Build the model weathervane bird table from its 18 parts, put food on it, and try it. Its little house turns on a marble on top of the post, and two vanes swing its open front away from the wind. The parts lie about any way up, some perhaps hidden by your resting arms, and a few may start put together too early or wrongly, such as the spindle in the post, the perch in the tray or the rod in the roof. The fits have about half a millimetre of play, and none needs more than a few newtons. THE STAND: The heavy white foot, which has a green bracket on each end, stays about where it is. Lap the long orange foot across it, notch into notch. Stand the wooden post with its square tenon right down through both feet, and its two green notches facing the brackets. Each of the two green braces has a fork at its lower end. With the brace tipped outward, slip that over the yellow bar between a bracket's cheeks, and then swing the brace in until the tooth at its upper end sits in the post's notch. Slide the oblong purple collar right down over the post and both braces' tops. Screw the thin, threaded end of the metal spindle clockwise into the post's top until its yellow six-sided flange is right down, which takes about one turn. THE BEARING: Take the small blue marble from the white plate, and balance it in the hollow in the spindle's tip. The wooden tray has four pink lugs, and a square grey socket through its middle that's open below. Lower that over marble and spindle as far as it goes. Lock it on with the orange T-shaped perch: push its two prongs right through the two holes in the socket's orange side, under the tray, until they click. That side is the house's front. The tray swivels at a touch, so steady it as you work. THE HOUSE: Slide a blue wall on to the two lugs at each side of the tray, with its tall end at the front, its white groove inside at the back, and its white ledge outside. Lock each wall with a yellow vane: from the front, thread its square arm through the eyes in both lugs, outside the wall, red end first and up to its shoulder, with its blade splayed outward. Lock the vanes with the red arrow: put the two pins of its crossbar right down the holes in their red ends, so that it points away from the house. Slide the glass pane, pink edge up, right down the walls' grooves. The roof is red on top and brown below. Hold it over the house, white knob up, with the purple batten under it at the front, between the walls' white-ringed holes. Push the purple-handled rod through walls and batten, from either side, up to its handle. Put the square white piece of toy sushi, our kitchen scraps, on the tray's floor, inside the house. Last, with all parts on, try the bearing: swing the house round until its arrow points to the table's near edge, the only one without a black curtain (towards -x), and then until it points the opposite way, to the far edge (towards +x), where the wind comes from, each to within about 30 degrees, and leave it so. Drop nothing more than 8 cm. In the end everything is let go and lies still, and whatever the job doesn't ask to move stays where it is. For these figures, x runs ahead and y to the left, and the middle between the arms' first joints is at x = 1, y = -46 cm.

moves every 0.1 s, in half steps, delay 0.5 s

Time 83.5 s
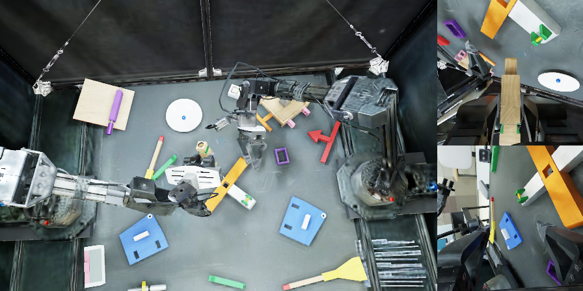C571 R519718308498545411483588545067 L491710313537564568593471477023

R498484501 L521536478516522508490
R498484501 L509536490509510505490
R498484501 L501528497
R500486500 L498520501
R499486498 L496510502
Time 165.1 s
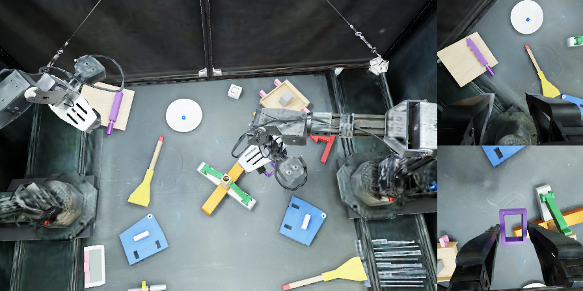C571 R524709304519596481425502434036 L417678329516597518427500568043

R443498493502490506490
R464510497502494504490
R481516501
R490512502
R493506503
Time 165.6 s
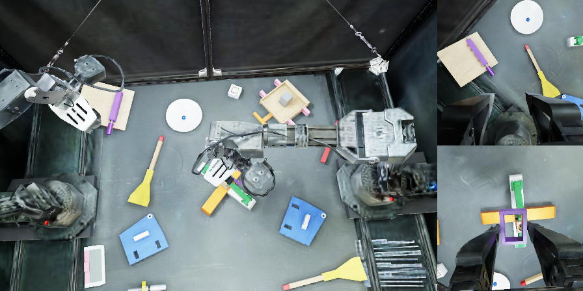C571 R504708299522596485438502422036 L417678329516597518427500568043

hold
R499494503
R499492503
R499490503
R499490503
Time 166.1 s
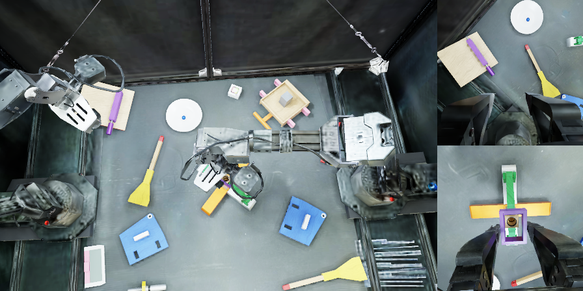C571 R500712298522596486440502420036 L417678329516597518427500568043

R498490501
R499492503
R499490503
R499490503
R499490503
R499492503
R499490503
R499492503
R498492501
R498492501
R498492501
R498492501
R499490503
R499492503
R500492500
R498492501
R498490501
R500492500
R500492500
R500492500
R499494503
R497498503497500503490
R497500503
R498502505
R499502507
R500498504
R500498506
R500498504
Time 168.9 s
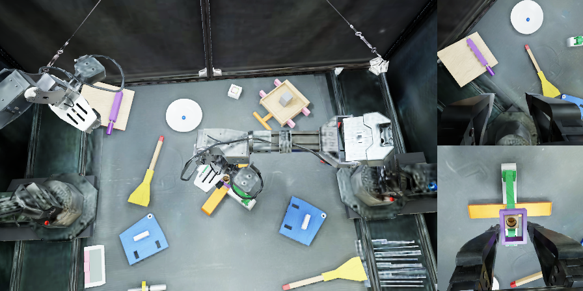C571 R500713298522597486441501420036 L417678329516597518427500568043

R500498504
R500498504
R500498506
R500496504
R500498506
R500498506
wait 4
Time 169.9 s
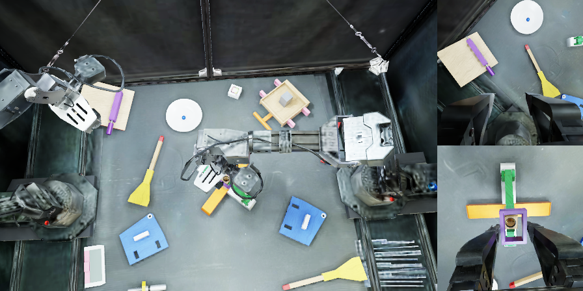C571 R500714298521597485440501420036 L417678329516597518427500568043

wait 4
R502500499
R500502500
R500502500
R500504500
hold
hold
hold
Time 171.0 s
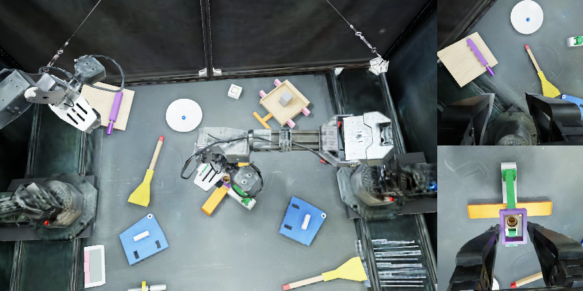C571 R500714299521597485440501420036 L417678329516597518427500568043

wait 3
R500502500
R500504500
R500506500
R500506500
R500508500
R500510500
R500512500
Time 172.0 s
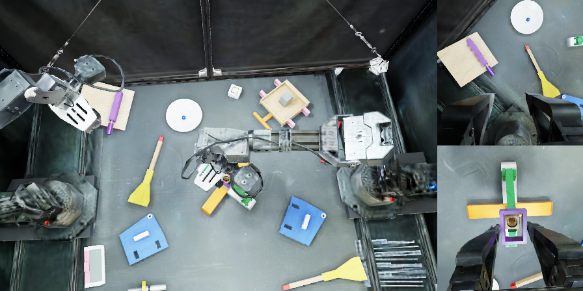C571 R500715299521597485440501420036 L417678329516597518427500568043

R500516500
R500514500
R500516500
R500520500
R500516500
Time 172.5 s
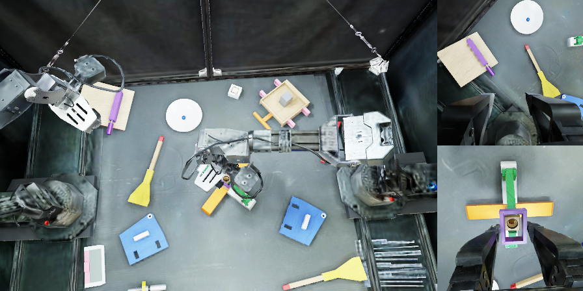C571 R500716299521597485440500420036 L417678329516597518427500568043

R500518500
R500522500
R500522500
R500520500
R502518499
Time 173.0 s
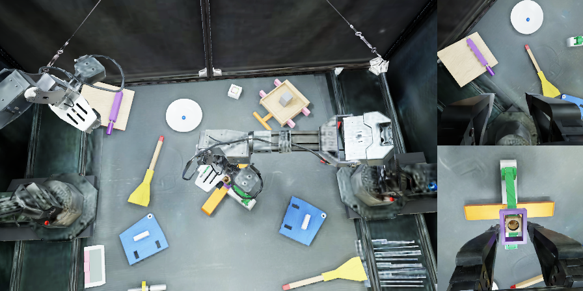C571 R500718299520597485440500420036 L417678329516597518427500568043

R502516499
R502510499
R501510502
R501510502
R502510499
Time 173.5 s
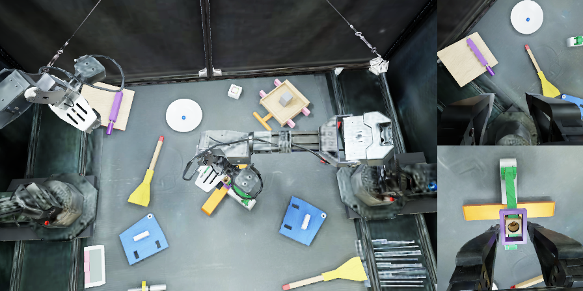C571 R500719299520597485440500420036 L417678329516597518427500568043

R502510499
R502508499
R502510499
R500510500
R502508499
R500504500
R500506500
R500506500
R500504500
R500504500
R500504500
